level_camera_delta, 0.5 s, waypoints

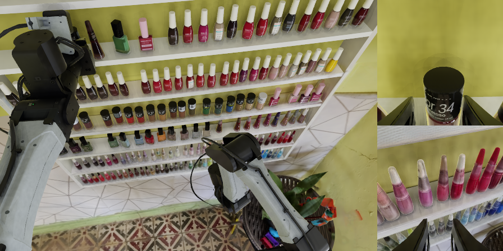R 152 882 453, 19 38 91, 98 0 -20, 23. L -267 348 476, -17 14 98, 99 1 17, 43. Camera 677, 0 82 57, 100 0 0

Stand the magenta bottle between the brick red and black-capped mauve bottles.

R500500500500500500499 L504481501504502501501
